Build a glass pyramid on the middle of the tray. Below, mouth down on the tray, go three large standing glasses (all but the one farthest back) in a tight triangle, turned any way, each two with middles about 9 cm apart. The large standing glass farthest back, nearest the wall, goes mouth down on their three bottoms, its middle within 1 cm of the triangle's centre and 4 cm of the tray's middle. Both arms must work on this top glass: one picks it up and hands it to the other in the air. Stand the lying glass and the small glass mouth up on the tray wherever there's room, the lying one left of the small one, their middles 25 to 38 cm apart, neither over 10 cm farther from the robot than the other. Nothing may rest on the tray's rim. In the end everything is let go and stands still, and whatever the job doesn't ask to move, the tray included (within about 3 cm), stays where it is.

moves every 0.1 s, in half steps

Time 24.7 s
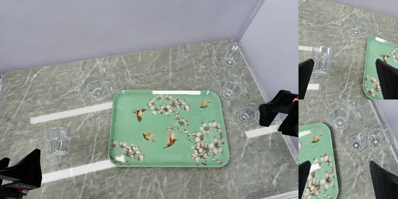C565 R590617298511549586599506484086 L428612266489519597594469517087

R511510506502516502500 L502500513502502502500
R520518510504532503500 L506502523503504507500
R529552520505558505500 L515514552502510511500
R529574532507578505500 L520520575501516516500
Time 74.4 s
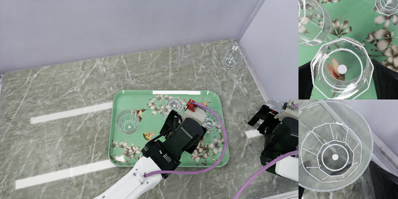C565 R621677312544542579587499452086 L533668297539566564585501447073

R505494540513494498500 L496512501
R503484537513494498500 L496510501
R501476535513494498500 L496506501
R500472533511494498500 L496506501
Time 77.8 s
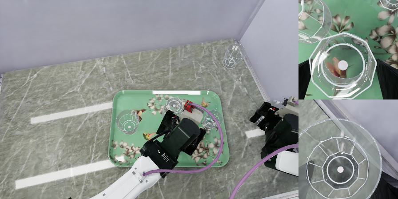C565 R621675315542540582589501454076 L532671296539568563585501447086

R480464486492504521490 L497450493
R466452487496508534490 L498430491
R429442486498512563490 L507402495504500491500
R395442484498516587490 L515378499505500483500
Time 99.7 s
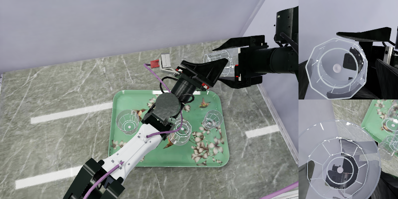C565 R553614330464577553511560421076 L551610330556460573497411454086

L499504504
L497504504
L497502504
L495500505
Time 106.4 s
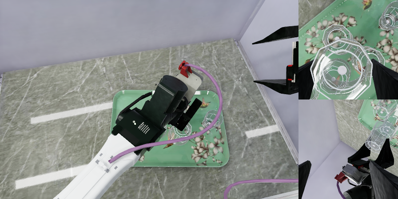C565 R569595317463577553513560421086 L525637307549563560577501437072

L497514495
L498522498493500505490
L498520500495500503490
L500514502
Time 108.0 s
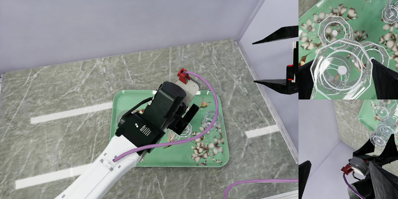C565 R569595317463577553513560421086 L524645306547566558577501437072

L501512504
L500512502
L500508502
hold
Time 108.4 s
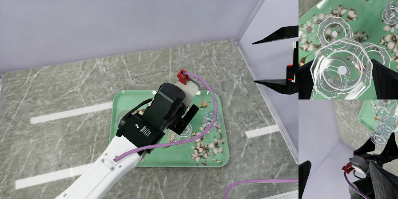C565 R569595317463577553513560421086 L524646307547566559577501436072

hold
hold
hold
hold
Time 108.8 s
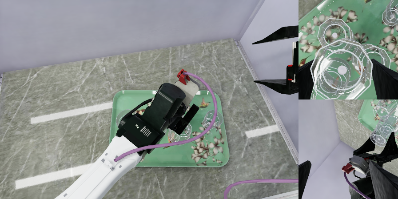C565 R569595317464577553513560421086 L525646307548565559577501436072

L498504498
L496504497
L497504495498500502514
L497504495498500502514
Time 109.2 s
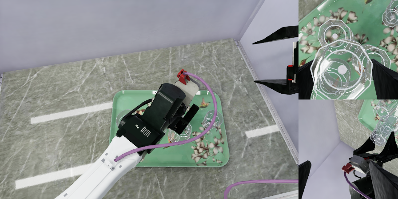C565 R569595317464577553513560421086 L525646307548564560577501437078

L497504495498500502514
hold
hold
hold
hold
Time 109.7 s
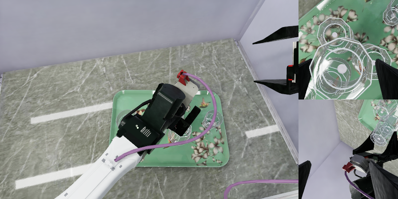C565 R569595317464577553513560421086 L524647307548565559577501437086

L497494495
L497492495498500502500
L495482493
L495474493498500502500
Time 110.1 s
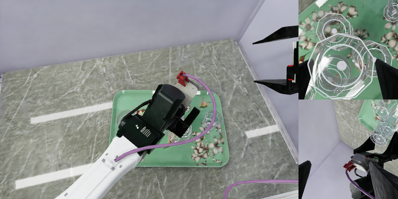C565 R569595317464577553513560421086 L523648306546567558577501437086

L495454493
L495436493
L495418493503500496500
L494408491
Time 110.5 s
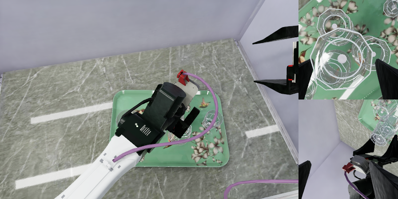C565 R569595317464577553513560421086 L523645305545570556577501437086

L492396488502500498500
L491394484
L487382481
L486382479
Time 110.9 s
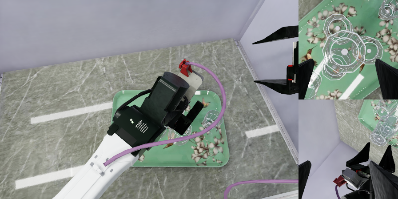C565 R569595317464577553513560421086 L522632304545569556577501437086

L489388484505500495500
L496406491507500493500
L497456493
L497480493
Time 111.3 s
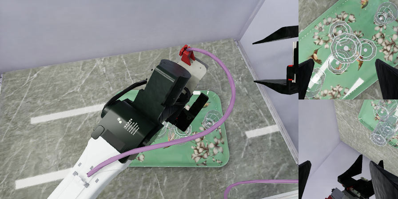C565 R569595317464577553513560421086 L521620303547566559577501437086

L500488498
L502490500
L504488501
L506488503
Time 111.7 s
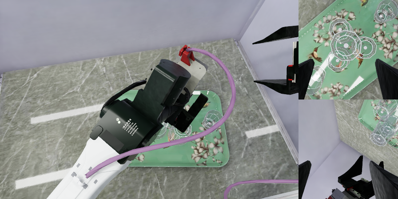C565 R569595317464577553513560421086 L521619302547567558577501437086

L506488503
L506496503
L504504503
L504508501
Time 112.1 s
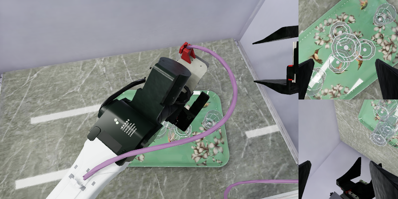C565 R569595317464577553513560421086 L521617302548565559577501437086

L502508500
L502508502
L502506502
hold
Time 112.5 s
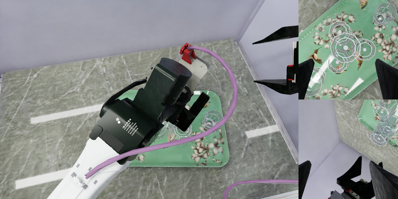C565 R569595317464577553513560421086 L521618303547566559577501436086

hold
hold
hold
hold
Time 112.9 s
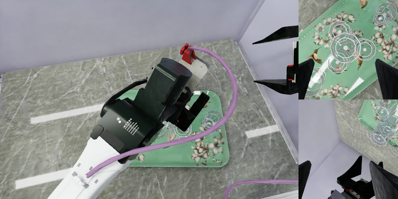C565 R569595317464577553513560421086 L521619303547566559577501436086

hold
hold
hold
hold
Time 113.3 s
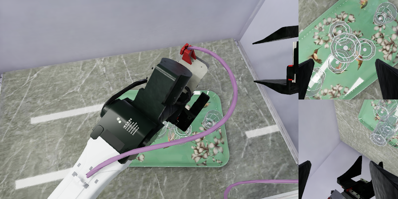C565 R569595317464577553513560421086 L521619303547566559577501436086

hold
hold
hold
hold
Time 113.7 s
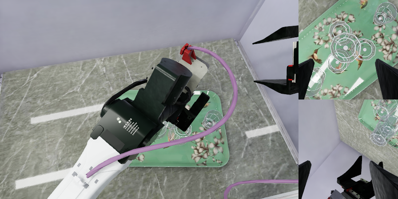C565 R569595317464577553513560421086 L521619303547566559577501436086

done
